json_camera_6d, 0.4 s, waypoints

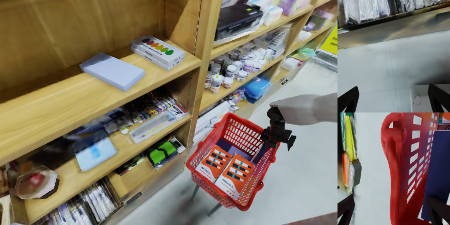R 551 170 843, 31 83 46, -68 -14 72, 90. L -293 619 681, -33 28 90, 86 -30 41, 83. Base. Head -34 50. Camera 373, 0 -64 -77
{"right": {"position": [0.551, 0.170, 0.843], "rotation": [-0.667, 0.533, -0.521, -0.678, -0.144, 0.721], "gripper": 0.090}, "left": {"position": [-0.293, 0.619, 0.681], "rotation": [-0.383, -0.913, 0.139, 0.863, -0.300, 0.407], "gripper": 0.083}, "base": [0.000, 0.000, 0.000], "head": [-0.592, 0.876]}

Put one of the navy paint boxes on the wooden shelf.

{"right": {"position": [0.546, 0.176, 0.845], "rotation": [-0.666, 0.529, -0.526, -0.690, -0.169, 0.704], "gripper": 0.090}, "left": {"position": [-0.293, 0.619, 0.681], "rotation": [-0.383, -0.914, 0.137, 0.863, -0.301, 0.407], "gripper": 0.083}, "base": [0.000, 0.000, 0.000], "head": [-0.592, 0.878]}
